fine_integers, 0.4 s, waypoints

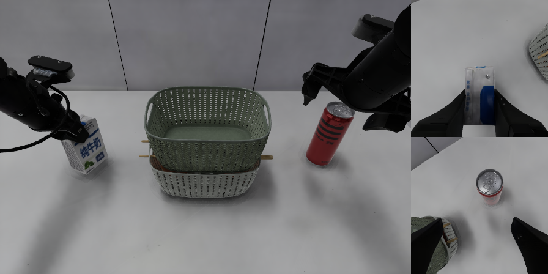R 343 -237 197, 53 -9 -85, -43 -89 -18, 95. L 370 238 112, 38 -22 -90, -46 -89 2, 32. Camera 6 -13 446, 73 -1 -68, 0 -100 2
34308,-23690,19663,-28815,7320,-8579,9464,37042,23779,11179,28550,-6888,6594,3222

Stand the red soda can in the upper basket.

36037,-27284,18385,-30213,3579,-10876,9600,37695,23838,13055,28446,-6959,7390,2120
